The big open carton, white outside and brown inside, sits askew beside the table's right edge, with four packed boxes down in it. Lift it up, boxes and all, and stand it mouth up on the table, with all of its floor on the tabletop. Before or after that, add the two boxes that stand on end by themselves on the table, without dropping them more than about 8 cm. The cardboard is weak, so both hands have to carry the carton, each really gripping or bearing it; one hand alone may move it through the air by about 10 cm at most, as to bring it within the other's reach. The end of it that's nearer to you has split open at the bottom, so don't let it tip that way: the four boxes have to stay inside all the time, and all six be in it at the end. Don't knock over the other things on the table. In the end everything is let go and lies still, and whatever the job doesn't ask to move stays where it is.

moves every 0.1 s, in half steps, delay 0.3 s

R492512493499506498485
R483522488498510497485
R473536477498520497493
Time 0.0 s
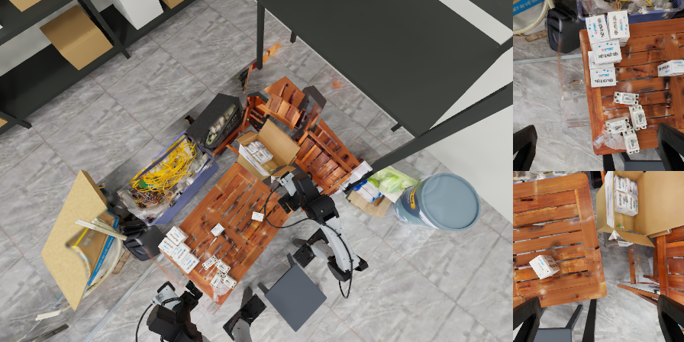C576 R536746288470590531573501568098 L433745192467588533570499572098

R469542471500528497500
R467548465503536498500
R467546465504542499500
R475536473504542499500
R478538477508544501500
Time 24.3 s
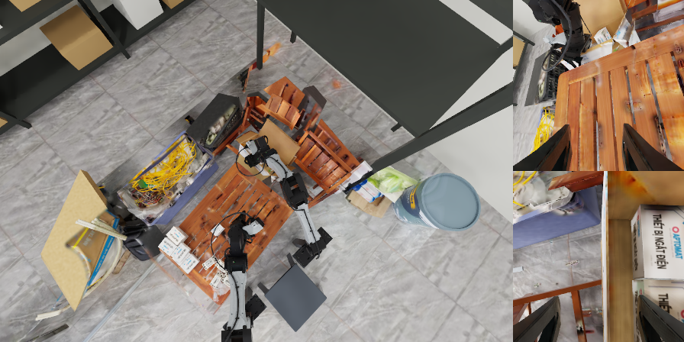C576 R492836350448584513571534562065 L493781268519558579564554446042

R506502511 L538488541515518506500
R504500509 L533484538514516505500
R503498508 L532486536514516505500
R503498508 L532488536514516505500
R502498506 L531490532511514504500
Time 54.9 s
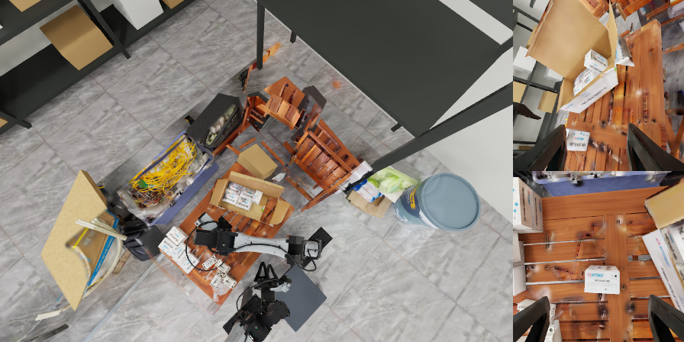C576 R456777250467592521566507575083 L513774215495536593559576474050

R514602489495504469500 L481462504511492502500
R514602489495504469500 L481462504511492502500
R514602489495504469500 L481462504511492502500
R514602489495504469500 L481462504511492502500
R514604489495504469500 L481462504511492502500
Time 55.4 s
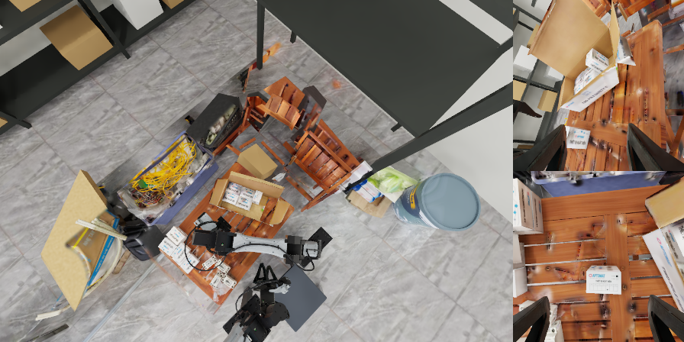C576 R456777250468592521567507574083 L513773214495535594560576475050

R514602489495504469500 L481462504511492502500
R514604489495504469500 L484466505508492501500
R514604489495504469500 L488474504506494501500
R514604489495504469500 L494486502
R514602489495504469500 L494494502
R514604489495504469500 L496496501
R513594490495504474500 L496496501
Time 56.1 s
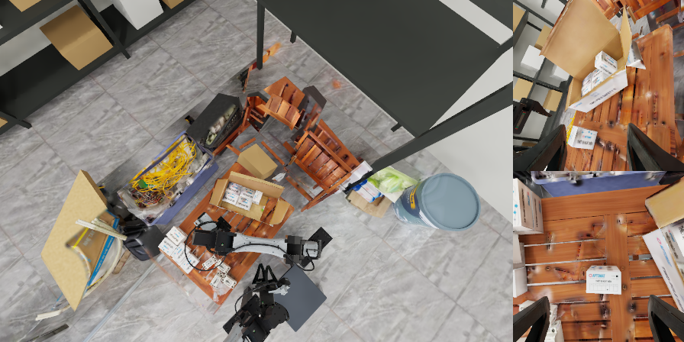C576 R456777250468592521567507574083 L512769214493531595561576480050

R514584492497504475500 L496496501
R514582492497502475500 L496496501
R514582492497502475500 L496496501
R512582493497502475500 L496496501
R512582493497502475500 L496496501
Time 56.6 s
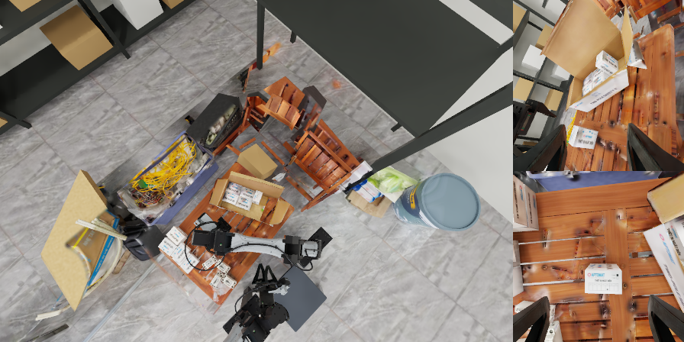C576 R456780249471593520568505573083 L511769214492531595561577480050

R512582493497502475500 L496496501
R512582493497502475500 L496498501
R512582493497502475500
R511574494497502480500
R509554496498502484500
R510532497497502490500
R509524498500502493500
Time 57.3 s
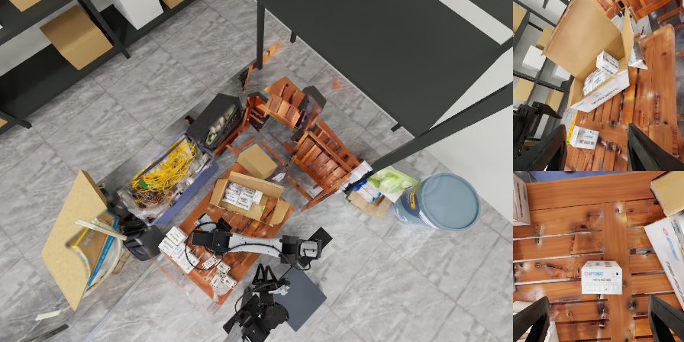C576 R456785249476595520568502573083 L511769214492531595561577480050

R507524500500500493500
R509524498498500491500
R509524498498500491500
R507524500500500493500
R507522500500500493500
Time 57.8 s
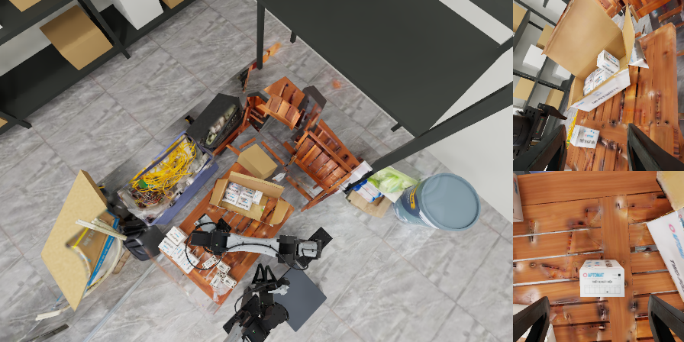C576 R456787249477595520569501572083 L511769214492531595561577480050

R509524498500500493500
R507524500500500493500
R512542499498500491500
R514558499498502491500
R513574500498502491500
R510572500500500493500
R508562501
R511554502500500493500
R510550503500500493500
R510548503500500493500
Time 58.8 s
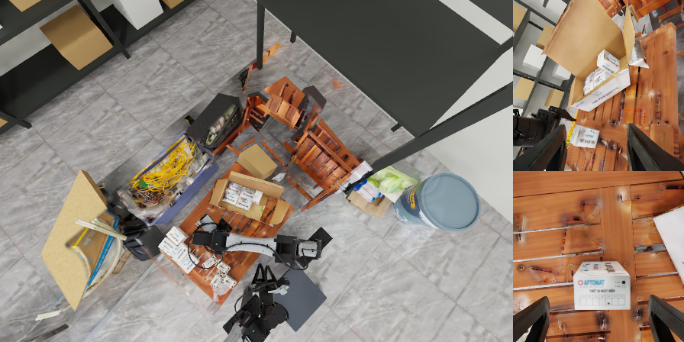C576 R457795249479596519569501572083 L511769214492531595561577480050

R510548503500500493500
R510550503500500493500
R510550503500500493500
R511550504498500491500
R512550503498500491500
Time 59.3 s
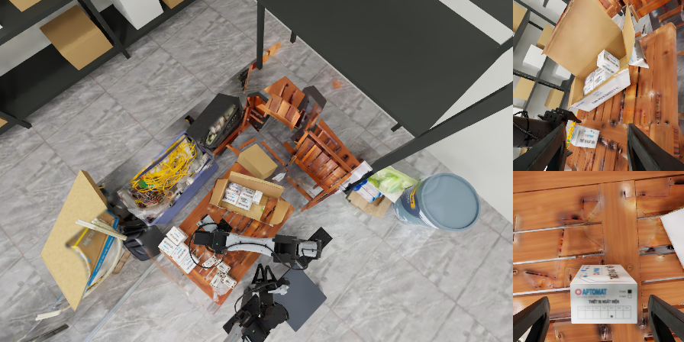C576 R456799249478596520569501572083 L511769214492531595561577480050

R512544503498500491500
R514538505498500491500
R512534503498500491500
R512534503498500491500
R512534503500500493500
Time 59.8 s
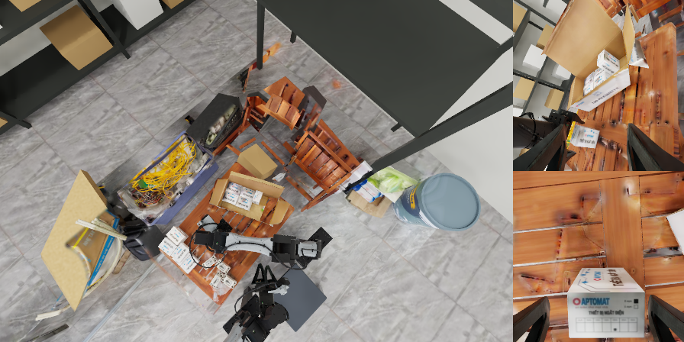C576 R456802249478596520569501572083 L511769214492531595561577480050

R512532503500500493500
R512532503498500491500
R512530503500500493500
R512530503500500493500
R512530503500500493500
R512530503500500493500
R512530503500500493500
R512530503500500493500
R512530503500500493500
R511524504500500493500
R505516504
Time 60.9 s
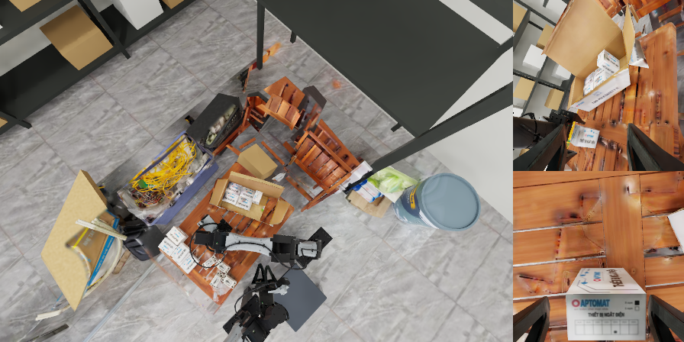C576 R456803249478596519569501572083 L511769214492531595561577480050

R502508503
R502504503
R502502503
R502502503
R502502503
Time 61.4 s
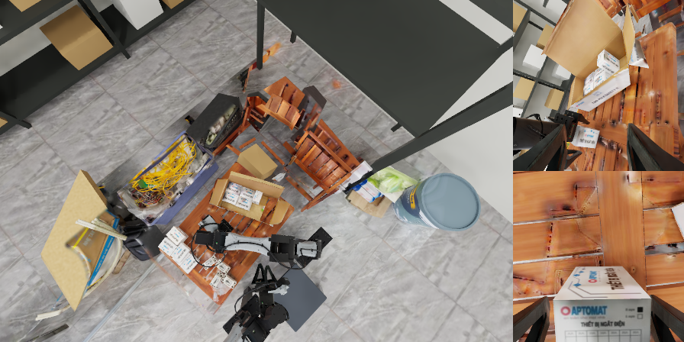C576 R457806248481596519569499572083 L511769214492531595561577480050

R502502503
R502502503
R502502503
R502502503
R501502502500500500460
R501502502500500500460
R500502500500500500474
R500500500500500500486
R500500500500500500486
R500500500500500500486
hold
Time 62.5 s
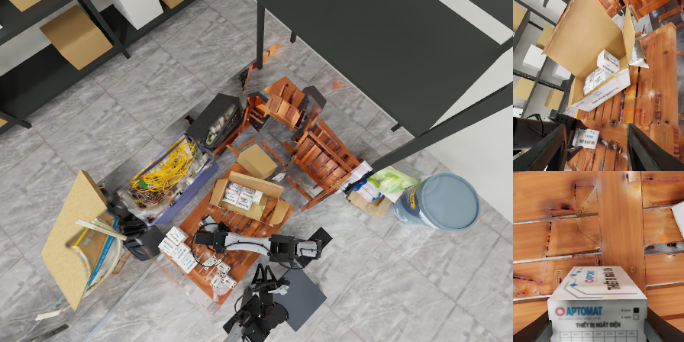C576 R457806249481596519569499572050 L511769214492531595561577480050

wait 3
R500488500
R500478500500500503490
R497454500500500507490
R496430501500500510490
R496396501502500516490
R486362501502500523490
R479318505503502535490
R475334506503502535490
R482324506503504538490
R513350518500520530490
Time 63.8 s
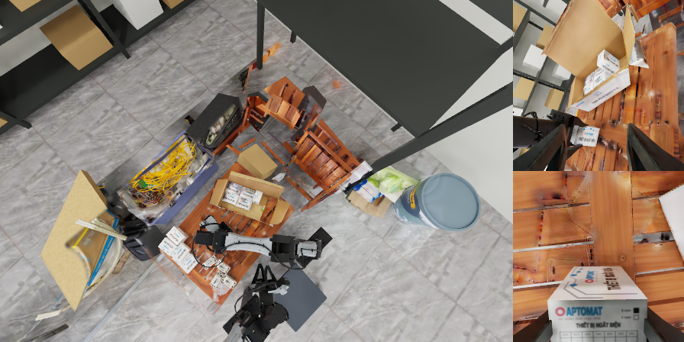C576 R460801248485597519569497572050 L511769214492531595561577480050

R541362529499534528490
R558386542497548527490
R569410549495556524490
R580446548494558515490
R582468544492558509490
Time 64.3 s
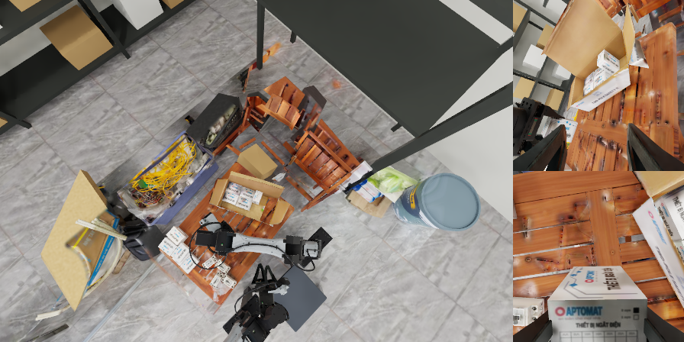C576 R463781250477595521574504567050 L511769214492531595561577480050

R583472541492558509490
R580466540494560512490
R579462539496560515490
R579462539498560514490
R579466539498560511490
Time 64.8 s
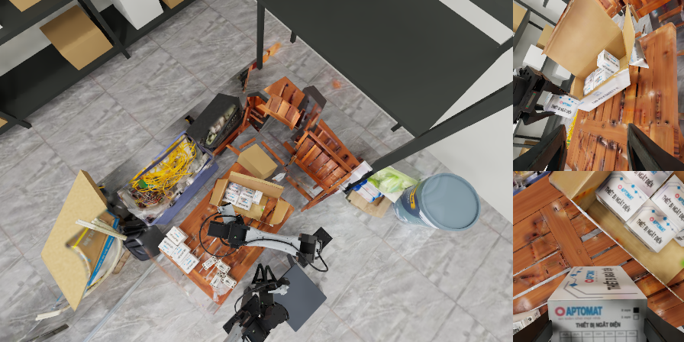C576 R477778258483596524592507538050 L511769214492531595561577480050

R576468538498558511490
R553470528501544512490
R547470523501540512490
R545472521501536512490
R545472521502534509490
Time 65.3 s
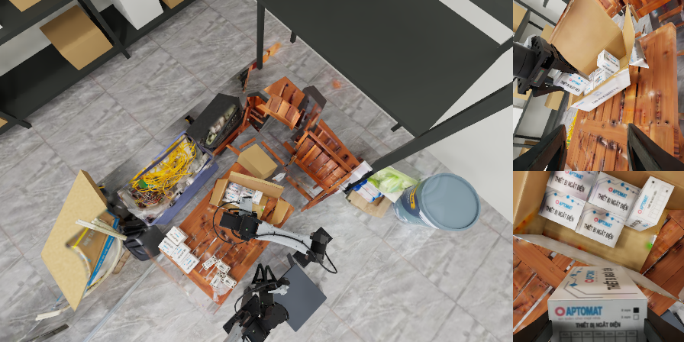C576 R491777265490596526600509504050 L511769214492531595561577480050

R541470519503532510490
R536470515503528510490
R534472515504524509490
R530472513503520508490
R528472511503520508490
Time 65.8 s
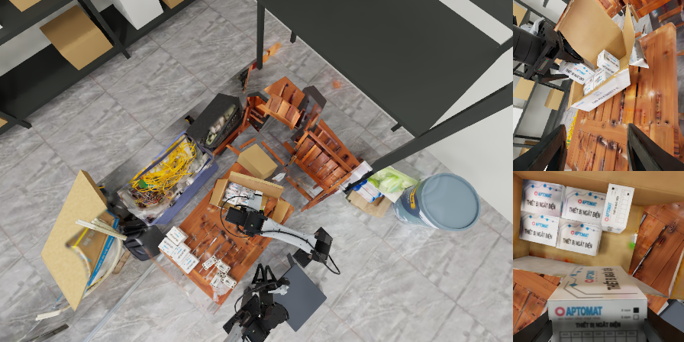C576 R498777268494596526598510485050 L511769214492531595561577480050

R530472513503520508490
R528472511504518509490
R526472511504516509490
R522472509506512508490
R518472507505510506490
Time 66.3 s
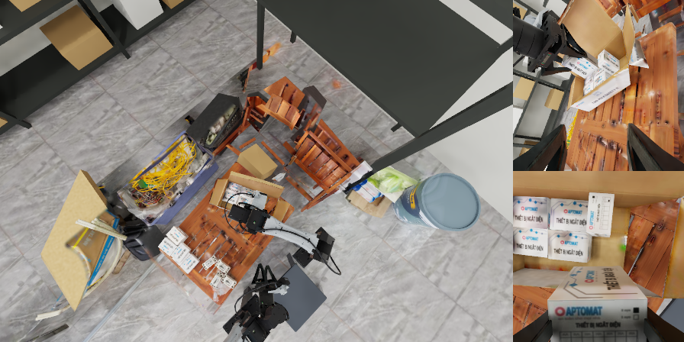C576 R501777270497597526596510475050 L511769214492531595561577480050

R516474505505508506490
R514472505505506506490
R512472506506506508490
R512472506506506508490
R512472506506506508490
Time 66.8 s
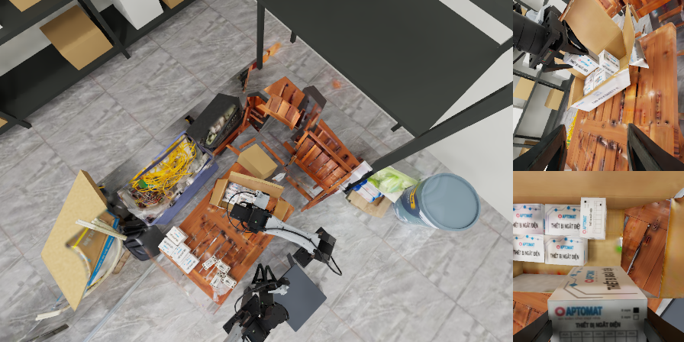C576 R503777270498597526595510471050 L511769214492531595561577480050

R512472506506506508490
R512472506505506506490
R511478504505504506490
R508482504504504505490
R507482502502504506490
R507482502502504506490
R505482504502502506490
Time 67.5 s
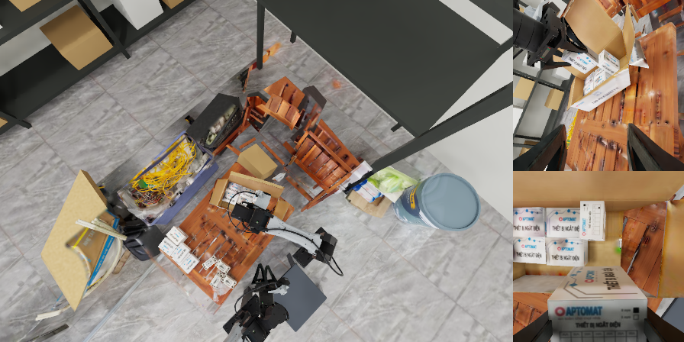C576 R504776271497596527595511470050 L511769214492531595561577480050

R505482504502502506490
R507482502502502506490
R506482501504502505490
R506482501502502506490
R504484502502502506490
R504484502
R506484501
R506484501
R506484501
R506484501
R506484501
R506484501
R506486501
R503492500
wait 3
R499518498
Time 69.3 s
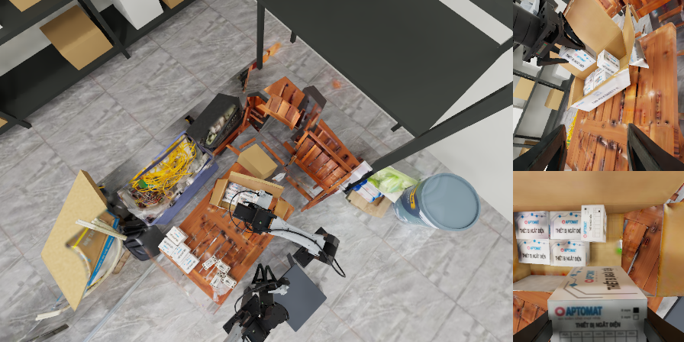C576 R504774271495596528594514469050 L511769214492531595561577480050

R498534497499502498490
R494560495498502494490
R491572494497502492490
R490586493494500489490
R491598494494500485490
R491594494494498482490
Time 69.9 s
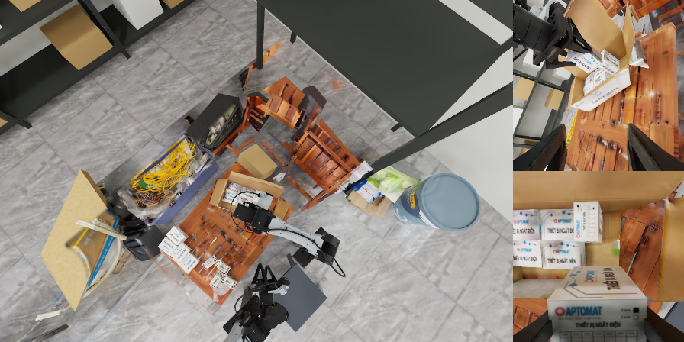C576 R505779271497596527594512467050 L511769214492531595561577480050

R494586492495498484490
R491572492496498488490
R491562492496498488490
R493552490497496490490
R493546490497496490490
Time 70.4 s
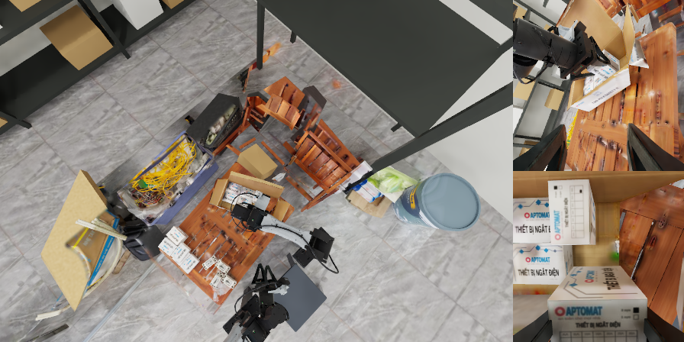C576 R505795271503597525594505466050 L511769214492531595561577480050

R493542490498496491490
R491540492498496491490
R493538490498496491490
R494538492498496491490
R494536492500496493490
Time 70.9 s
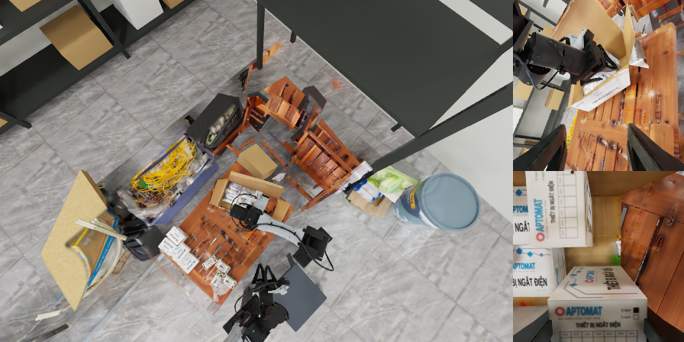C576 R504801271507597523594502465050 L511769214492531595561577480050

R496536491498496491490
R496530491500496493490
R496528491500496493490
R496526491498496494490
R496526491498496494490
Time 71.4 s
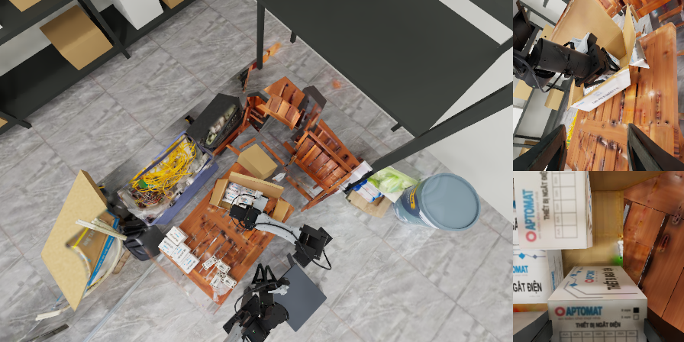C576 R504804271508597523594500465050 L511769214492531595561577480050

R496526491498496494490
R496526491498496494490
R496526491498496494490
R496526491498496494490
R497522492498496494490
R497518492496498495490
R497518492496498495490
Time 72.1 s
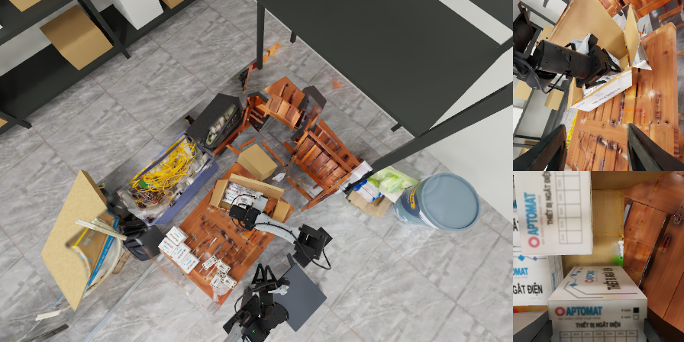C576 R504805271509597523594500466050 L511769214492531595561577480050

R497518492496498495490
R497518492495498496490
R497518492495498496490
R497518492495498496490
R498512494495498496521
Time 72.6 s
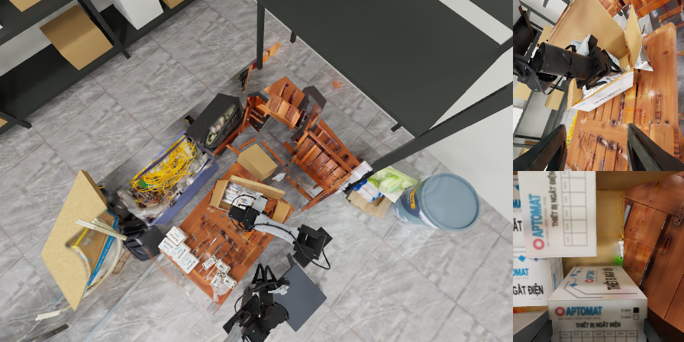C576 R504805270509596525594499466050 L511769214492531595561577480050

R498508494495498496521
R498502497495498496514
R496492498
R493480498
R492468496498498504500
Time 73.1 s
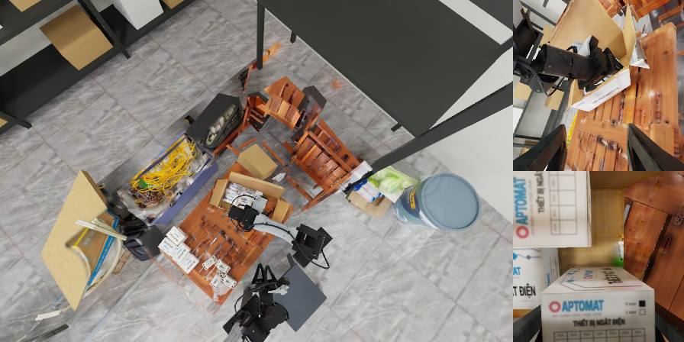C576 R504806270511596524594498466070 L511769214492531595561577480050

R486448498499498508500
R483430498500498510500
R478406497504498515500
R473388497505498521500
R472376496507498522500
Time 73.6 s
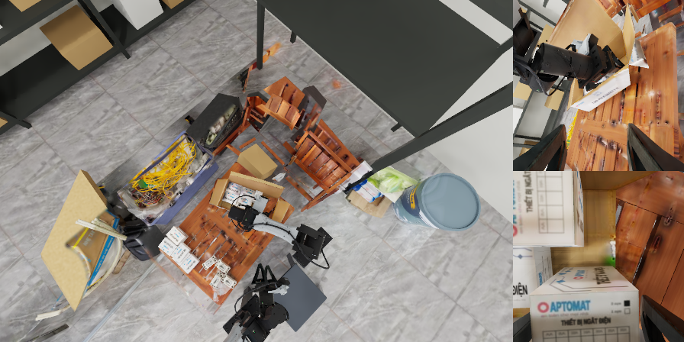C576 R506804270514596523594494466070 L511769214492531595561577480050

R475372493507498522500
R478382494505500521500
R481392494507500520500
R484410495506500518500
R486420495505500516500
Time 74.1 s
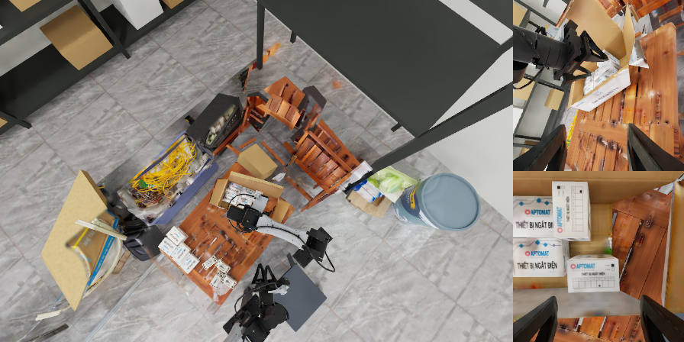C576 R504787269510596524594499467070 L511769214492531595561577480050

R489434496505500514500
R489446496505500514500
R492458496504498512500
R494462499503498510500
R494464499503498510500
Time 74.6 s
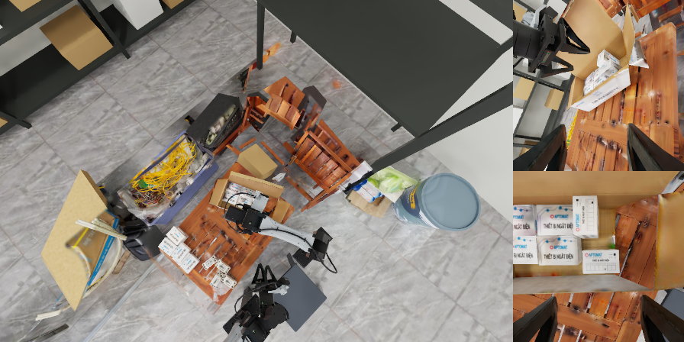C576 R503776269506596526594503467070 L511769214492531595561577480050

R494464499503498510500
R496466498503498510500
R496466498503498510500
R496466498503498510500
R496466498503498510500
R496466498503498510500
R496470498503498508500
R496480498
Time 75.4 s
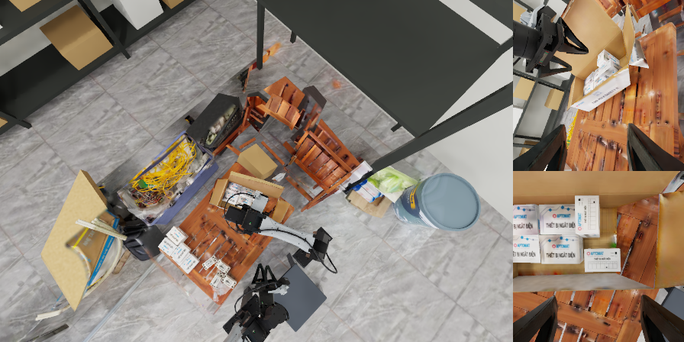C576 R502775268505596526594504467070 L511769214492531595561577480050

R498494497
hold
hold
hold
hold
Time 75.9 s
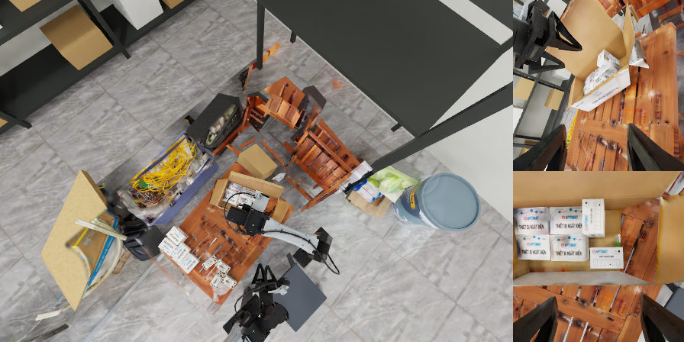C576 R502771268501596528594509467070 L511769214492531595561577480050

hold
hold
hold
hold
hold
